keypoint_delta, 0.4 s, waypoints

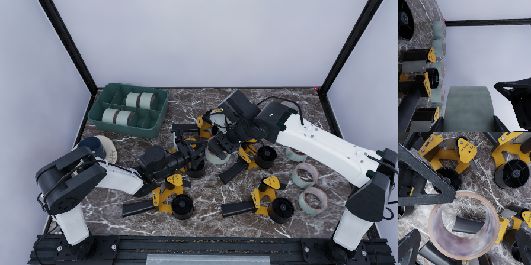R 55 635 408, -39 86 33, 64 0 77, 94. L 6 692 415, 87 3 49, 2 -100 2, 48. Camera 860, -2 82 57, 100 2 0

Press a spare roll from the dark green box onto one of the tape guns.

R500498499498500494501501503 L500499500500514499501483500
